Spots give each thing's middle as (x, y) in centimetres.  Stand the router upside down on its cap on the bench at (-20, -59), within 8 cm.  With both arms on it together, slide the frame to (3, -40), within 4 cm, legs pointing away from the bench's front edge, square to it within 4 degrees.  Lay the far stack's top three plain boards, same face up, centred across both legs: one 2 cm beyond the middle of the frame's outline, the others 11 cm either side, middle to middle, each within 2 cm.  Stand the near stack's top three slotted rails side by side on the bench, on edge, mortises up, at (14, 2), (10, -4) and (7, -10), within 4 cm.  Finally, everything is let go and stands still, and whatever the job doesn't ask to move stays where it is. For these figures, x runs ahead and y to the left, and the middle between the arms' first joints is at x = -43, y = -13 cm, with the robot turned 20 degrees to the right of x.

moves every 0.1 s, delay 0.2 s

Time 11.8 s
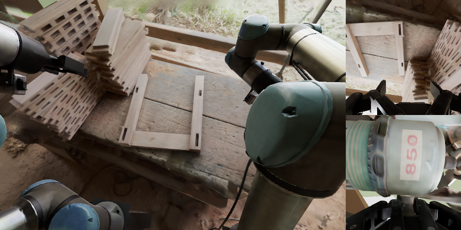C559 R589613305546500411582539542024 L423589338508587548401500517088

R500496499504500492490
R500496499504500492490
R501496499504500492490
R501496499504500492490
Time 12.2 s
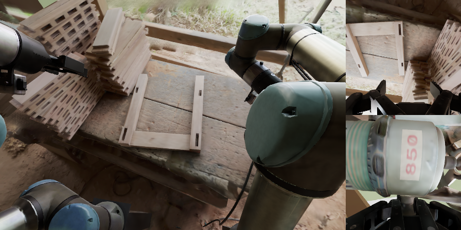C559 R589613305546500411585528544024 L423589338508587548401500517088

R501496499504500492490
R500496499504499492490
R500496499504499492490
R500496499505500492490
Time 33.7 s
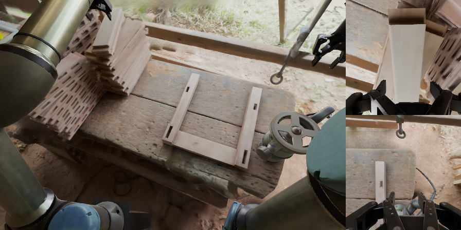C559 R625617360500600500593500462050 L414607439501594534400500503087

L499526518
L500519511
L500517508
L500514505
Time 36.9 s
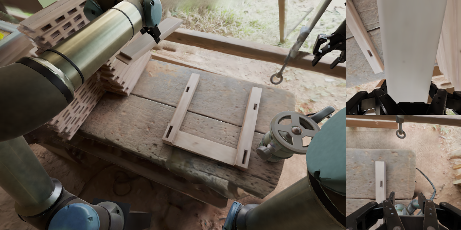C559 R625617360500600500593500462050 L476624419524594523430500572078

L564527475500533500490
L564527476500533499490
L564527476500533499490
L564526476500533499490
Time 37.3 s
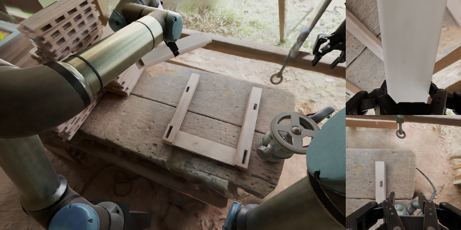C559 R625617360500600500593500462050 L499635409532594511467500594078

L564527475501532500490
L563527476501532500490
L561531477500529500490
L559535478500526500490
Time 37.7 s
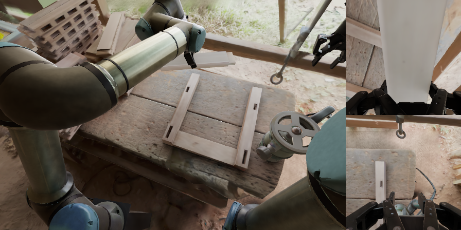C559 R625617360500600500593500462050 L520644401534594499503500600078

L554544479500519500490
L550548480500515499490
L541550484500508499490
L535549487500505500490
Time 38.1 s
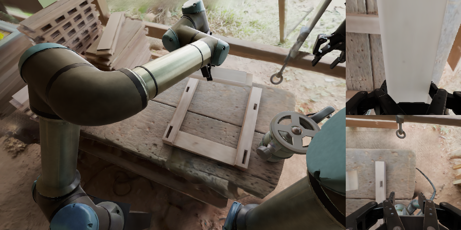C559 R625617360500600500593500462050 L541659392532594488533501594078

L524539491
L518529494
L509512498
L504505499
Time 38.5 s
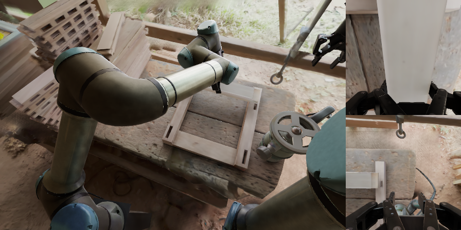C559 R625617360500600500593500462050 L552676388531594486539501592078

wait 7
L500504500
L500509500
L500513500
L500515499
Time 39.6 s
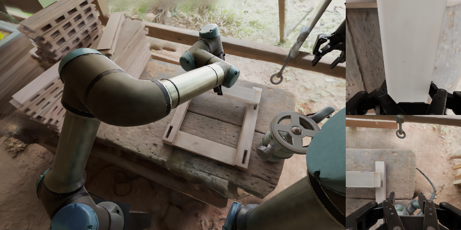C559 R625617360500600500593500462050 L554678387531594487539500592078

L499511499500500500514
L499508499500500500510
L499505499500500500510
L500503500500500500508
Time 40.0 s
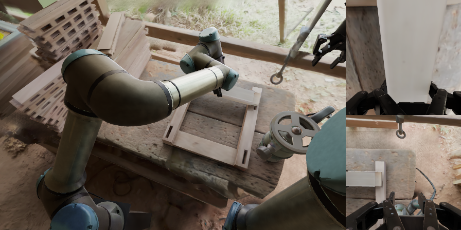C559 R625617360500600500593500462050 L554682387532594487539500592079

L499503499
L499503499
L499503499
hold
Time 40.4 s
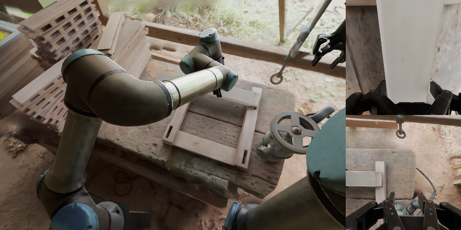C559 R625617360500600500593500462050 L554682387532594487539499592088

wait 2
L496489501
L492477503
L484458507500496500500
L479448510500493500500
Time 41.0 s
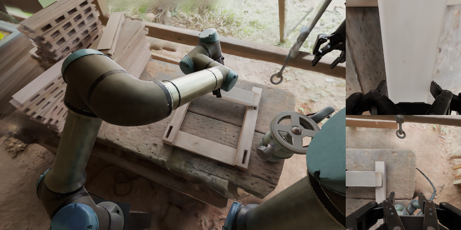C559 R625617360500600500593500462050 L553681387531594487539500592088

L471439513500486500500
L466435515500481500500
L460434517501475499500
L457436518501474500500
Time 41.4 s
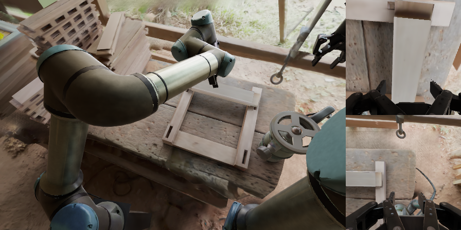C559 R625617360500600500593500462050 L545662391532594490528501596088

L451442519501473500500
L446447520500472500500
L439456521500471499500
L436462522500471500500
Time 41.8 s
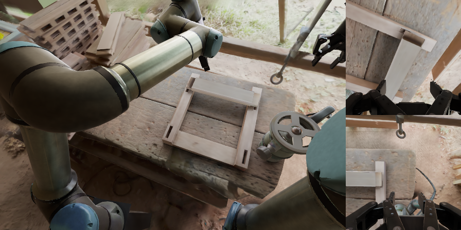C559 R625617360500600500593500462050 L526638399534594504490500599088

L432468522500471500500
L430471522500470500500
L429474522500470500500
L430473523501471500500
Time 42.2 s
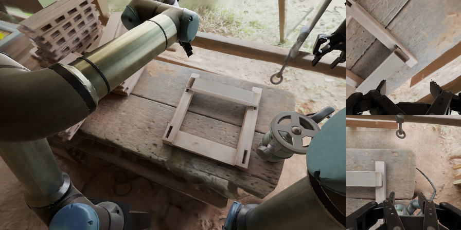C559 R625617360500600500593500462050 L505627406531594514458500591088

L430474522501471500500
L429472522501471499500
L429475523500472499500
L428477524500473500500
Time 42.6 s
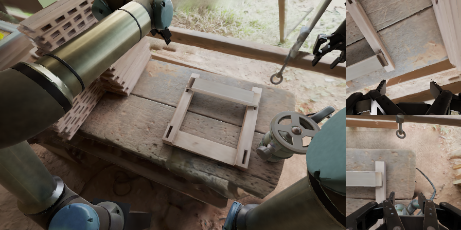C559 R625617360500600500593500462050 L479618415523594525427500568088

L428482525500474500500
L427487525500475500500
L427492526500477500500
L427495527500479500500
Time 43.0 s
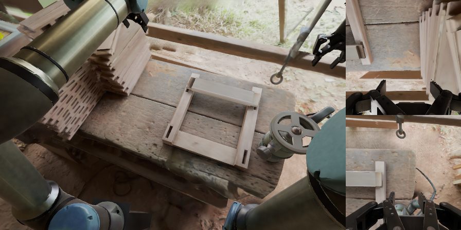C559 R625617360500600500593500462050 L453610424514594531408500539088

L432500526500482500500
L436502525500484500500
L452503519500488500500
L464502514500491500500
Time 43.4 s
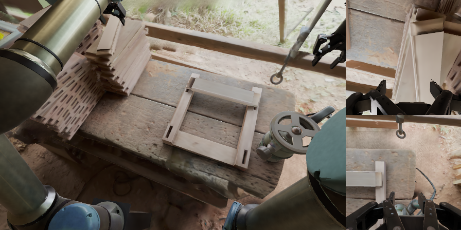C559 R625617360500600500593500462050 L427609434505594534401500514088

L483501506500496500500
L492500503
hold
hold
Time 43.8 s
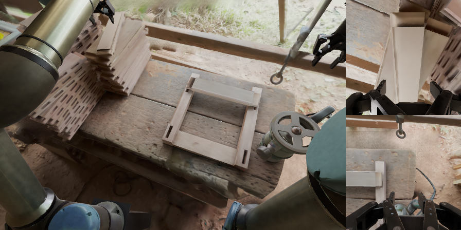C559 R625617360500600500593500462050 L415609438502594534400500504088

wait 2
L500509506
L500518512
L500529520500499500500
L499534523
L500532521499498500500
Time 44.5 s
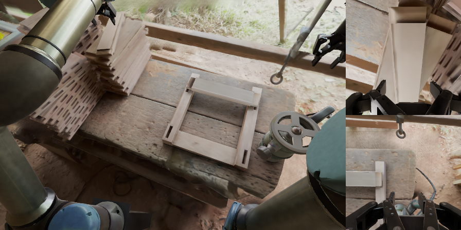C559 R625617360500600500593500462050 L415614441502594534400500504088

L500527517
L500519512
L500517508
L500514506
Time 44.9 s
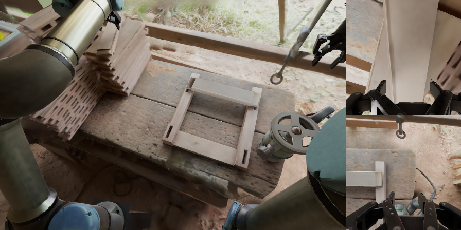C559 R625617360500600500593500462050 L415625448501594533400500503088

L500514505
L500510503500500500460
L500505501500500500460
L500502500500500500460
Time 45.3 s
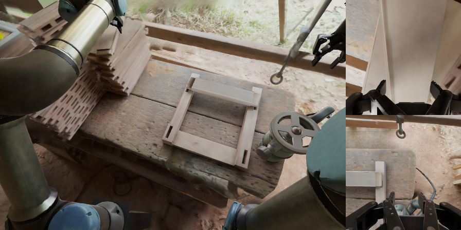C559 R625617360500600500593500462050 L415630451501594533400500502087

L500501500500500500460
L500501500500500500460
L500501500500500500460
L501489500
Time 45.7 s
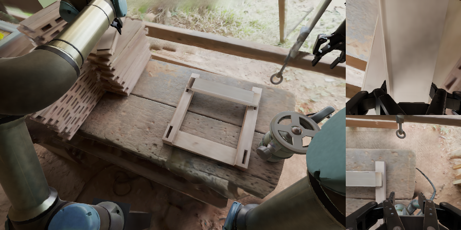C559 R625617360500600500593500462050 L415630451501594534400500502077

L501477500
L514467493500503500490
L528467485501506500490
L548476473501511500490
